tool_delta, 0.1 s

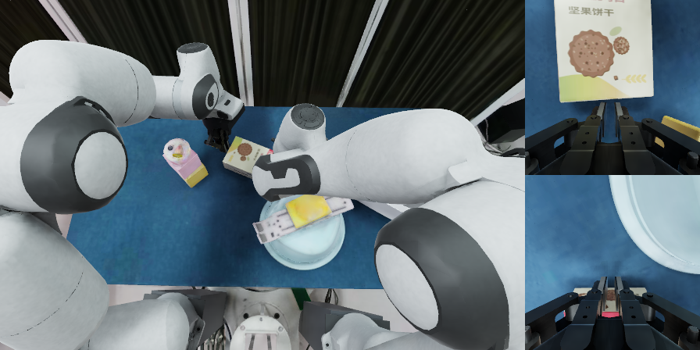R 47 815 340, -13 99 6, -40 0 -92, 10. L -127 809 419, 11 96 -27, -43 -20 -88, 10. Camera 858, -1 93 37, 100 1 0

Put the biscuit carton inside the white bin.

R488499500500500500501 L508494507499500500501
